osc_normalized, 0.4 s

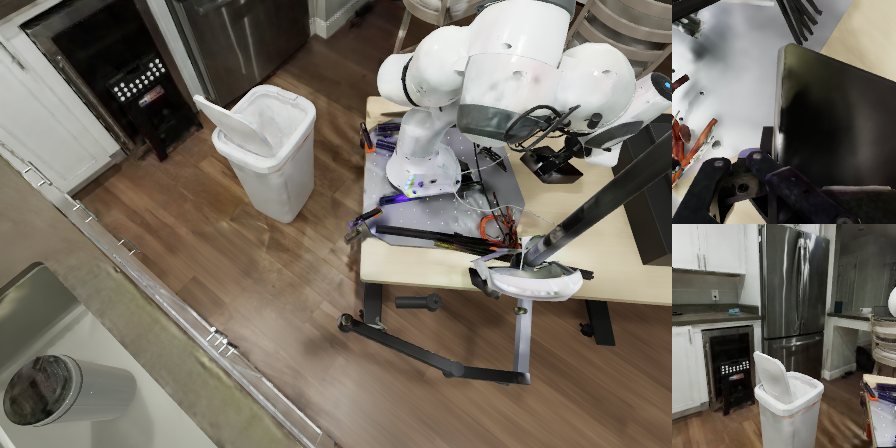R -374 12 -67, 13 -16 -98, -75 -66 0, 79. Camera 179 653 773, 3 -45 -89, -100 -7 0

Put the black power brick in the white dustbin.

[0.326, -0.332, 0.332, 0.040, 0.092, 0.445, 0.12]
